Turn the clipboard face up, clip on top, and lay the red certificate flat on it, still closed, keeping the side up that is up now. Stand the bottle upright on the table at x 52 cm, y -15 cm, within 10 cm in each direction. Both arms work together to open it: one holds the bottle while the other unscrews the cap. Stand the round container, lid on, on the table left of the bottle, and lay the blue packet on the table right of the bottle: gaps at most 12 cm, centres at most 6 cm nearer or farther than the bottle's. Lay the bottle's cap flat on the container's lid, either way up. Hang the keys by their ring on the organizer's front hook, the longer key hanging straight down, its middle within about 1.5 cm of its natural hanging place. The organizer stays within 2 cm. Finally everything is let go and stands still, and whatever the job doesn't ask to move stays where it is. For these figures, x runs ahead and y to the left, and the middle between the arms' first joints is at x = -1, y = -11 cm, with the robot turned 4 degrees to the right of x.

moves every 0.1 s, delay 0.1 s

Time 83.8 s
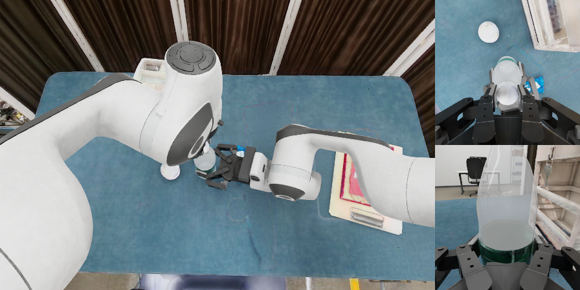C568 R482692312406519528528500596061e593591243 L486659311500600500547500588028e436549213

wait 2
L498489500
L496478500
L483479500
L470490498
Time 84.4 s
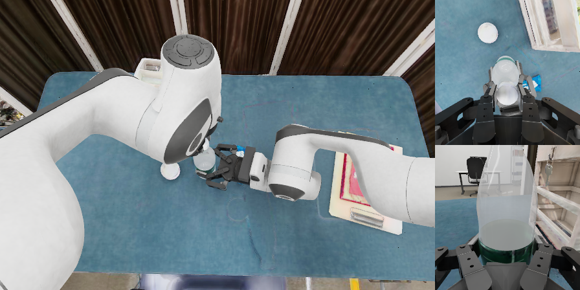C568 R482692312406519527528500596061e593591244 L486654311500600501547499588028e435549211

R502500500500500501517 L461502498
R502500500500500501517 L463501498
R504500500500500500524 L466501498
R504500500500500500518 L467506498
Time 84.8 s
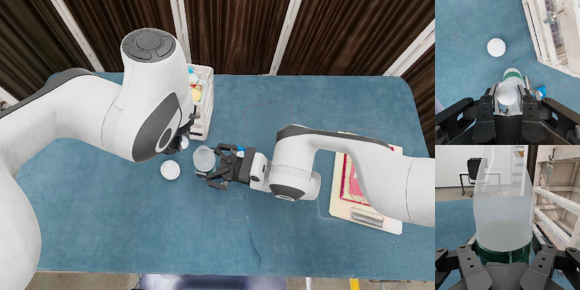C568 R482692312406519527528500596071e593591243 L472653311500600501547499588028e430548207

R513497496500500500509 L473516499
R522495493 L479522498
R532493491 L484529498
R533492490 L486532499
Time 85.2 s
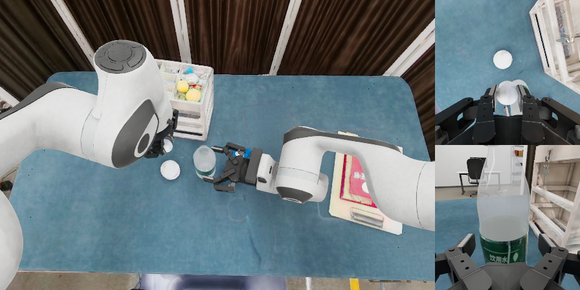C568 R490691310406519528528500596085e595587239 L461661311500600501547500588028e429548208

R530488490 L487534500
R529484490e496472478 L489534500
R525475492e489466475 L492530500
R520470492 L494526499
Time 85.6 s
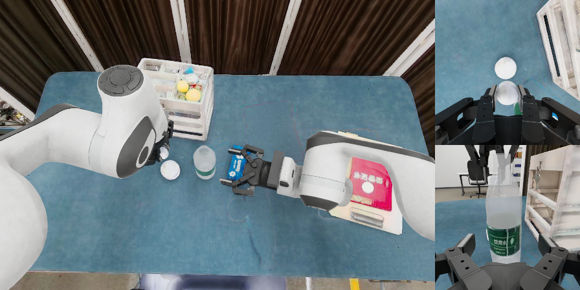C568 R501686307406519528528500596085e597580231 L458674311500600501547500588028e431549213

R516470494 L496521499
R510483496 L497526499
R504495498 L498533500
R498502499 L499537500
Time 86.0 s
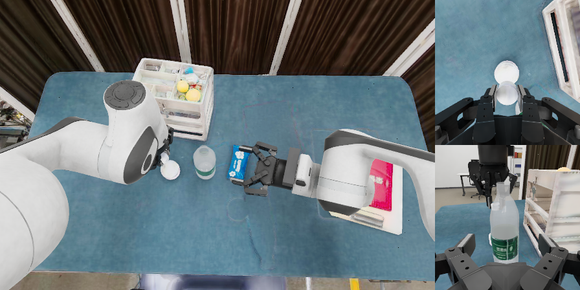C568 R506677305406519528528500596085e592570223 L456684311500600501547500588028e434551219

Re494498502 L499533499
Re493496502 L499519499
L498515499
L499514500
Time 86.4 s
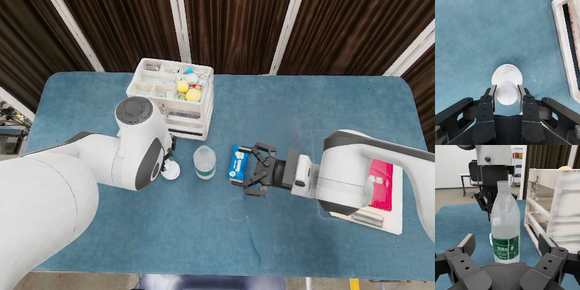C568 R506677305406519527528500596085e592570224 L456696311500600501547499588028e438555228

L499517499
L499514500
L499507500
L499506500
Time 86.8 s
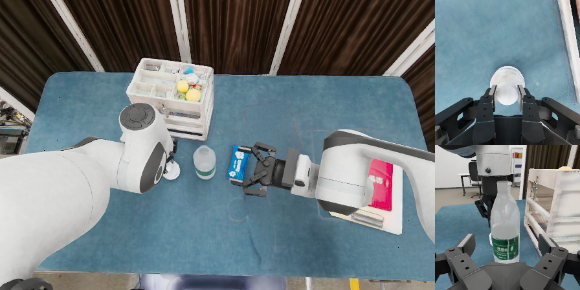C568 R506677305406519527528500596085e591569224 L456701311500600501547499588028e440557231

L499507499
Re493496501 L499508499
Re492496501 L499508500
L499507500
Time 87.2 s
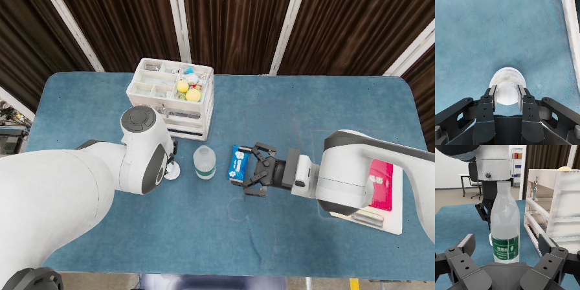C568 R506677305406519528528500596085e590569224 L456704311500600501547499588028e441558233

L499505500
L499502500
hold
hold
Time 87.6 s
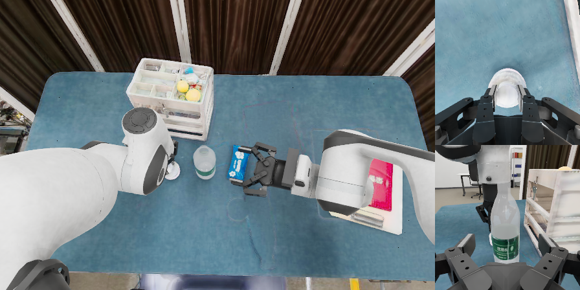C568 R506677305406519528528500596085e589568224 L456706311500600501547499588028e441558234

hold
hold
hold
hold
hold
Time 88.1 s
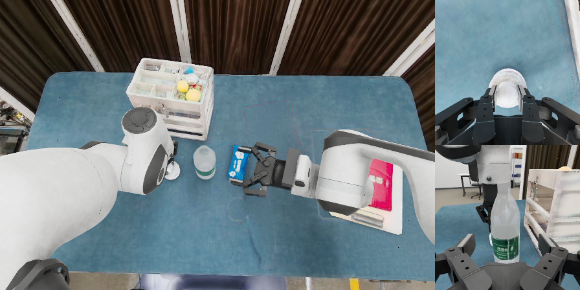C568 R506677305406519528528500596085e589568224 L456706311500600501547500588028e441558235

L500499500499500500514
L500499500499500500513
L500497500500500500520
L500496499500500500512
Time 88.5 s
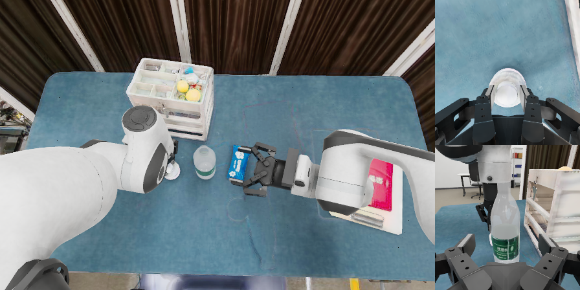C568 R506677305406519528528500596085e589569224 L456705311500600500547500588043e440558233

L500482499500500500505
L499469499
L499454499
L499450498
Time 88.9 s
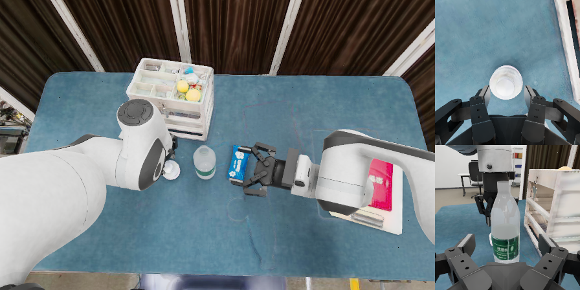C568 R506677305406519527528500596085e589569224 L456694311500600500547500588048e438555228

L500471498
L499492499
L499507499
L500504501
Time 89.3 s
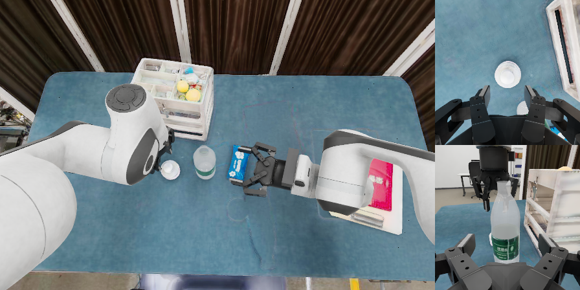C568 R506677305406519527528500596085e589568224 L456686311500600499547500588048e435551221

hold
hold
hold
hold
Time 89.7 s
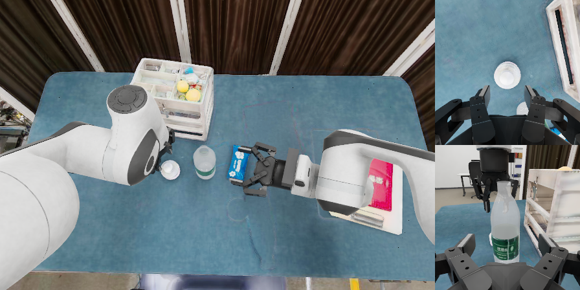C568 R506677305406519527528500596085e589568224 L456687311500600500547500588048e435552221

hold
hold
hold
hold
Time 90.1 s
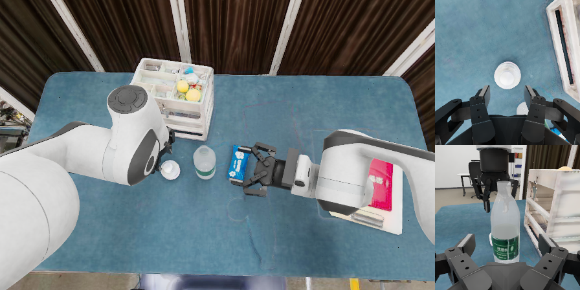C568 R506677305406519527528500596085e589568224 L456687311500600500547500588048e435552221

hold
hold
hold
hold
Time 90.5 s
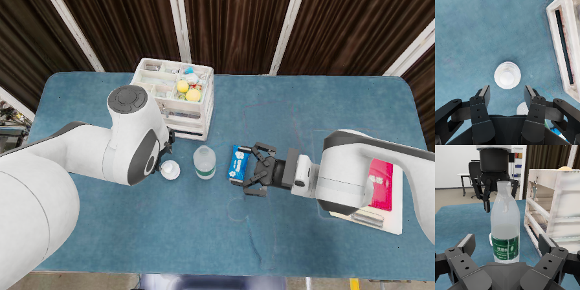C568 R506677305406519527528500596085e589568224 L456687311500600500547500588048e435552221

hold
hold
hold
hold
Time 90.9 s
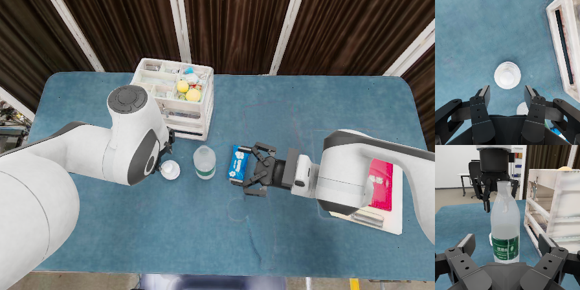C568 R506677305406519527528500596085e589568224 L456687311500600500547500588048e435552221

done
